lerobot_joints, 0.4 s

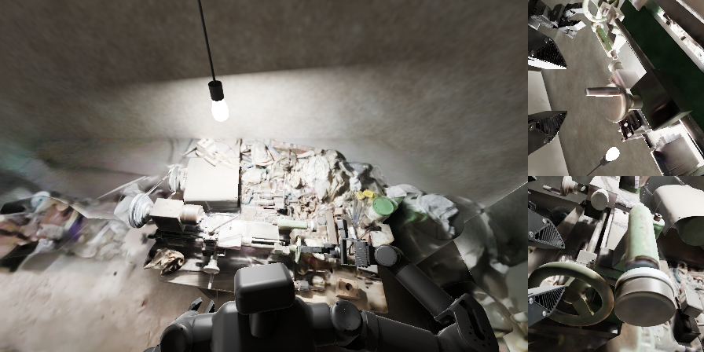R joints 94 -69 -90 -136 -137 46 0, 291 -196 200, 31 76 -57, 17 -64 -75, 45. L joints 66 35 15 -108 111 67 -71, 120 227 158, 72 -53 45, 13 74 66, 51. Camera -47 -5 1161, 62 -3 -78, -6 -100 -1
{"right_j1.pos": 94.3, "right_j2.pos": -68.5, "right_j3.pos": -89.6, "right_j4.pos": -136.1, "right_j5.pos": -136.8, "right_j6.pos": 46.0, "right_j7.pos": -0.4, "right_grip.pos": 42, "left_j1.pos": 65.9, "left_j2.pos": 35.3, "left_j3.pos": 15.2, "left_j4.pos": -108.3, "left_j5.pos": 111.4, "left_j6.pos": 66.9, "left_j7.pos": -70.8, "left_grip.pos": 47}

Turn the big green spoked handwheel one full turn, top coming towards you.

{"right_j1.pos": 95.3, "right_j2.pos": -71.4, "right_j3.pos": -88.3, "right_j4.pos": -136.0, "right_j5.pos": -136.7, "right_j6.pos": 43.2, "right_j7.pos": -1.6, "right_grip.pos": 42, "left_j1.pos": 65.9, "left_j2.pos": 35.3, "left_j3.pos": 15.2, "left_j4.pos": -108.3, "left_j5.pos": 111.4, "left_j6.pos": 66.9, "left_j7.pos": -70.8, "left_grip.pos": 47}
